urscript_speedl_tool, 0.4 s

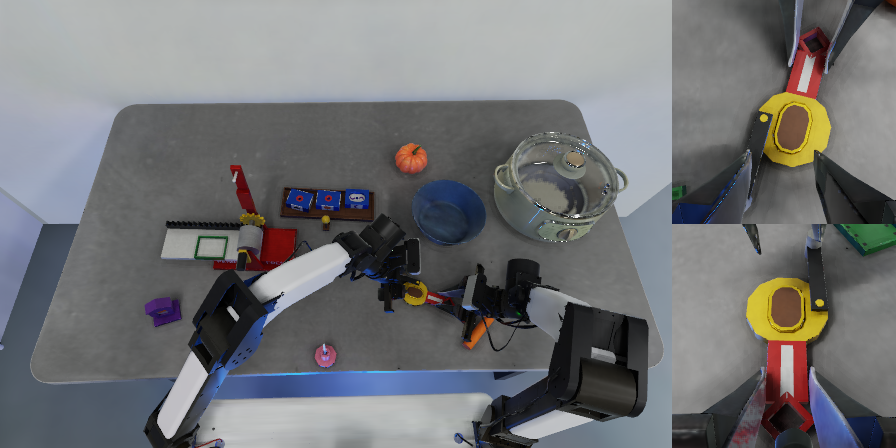R 240 899 283, -71 66 26, 34 -1 94, 25. L 151 863 312, 55 83 0, -6 4 -100, 38. Camera 914, 0 88 47, 100 0 0

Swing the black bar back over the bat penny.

speedl(in_tool([0.000, 0.000, 0.000, 0.00, 0.00, 0.00]), a=5) # right
rq_move(255) # right
speedl(in_tool([-0.034, -0.029, -0.026, 0.35, -0.03, -0.59]), a=5) # left
rq_move(179) # left
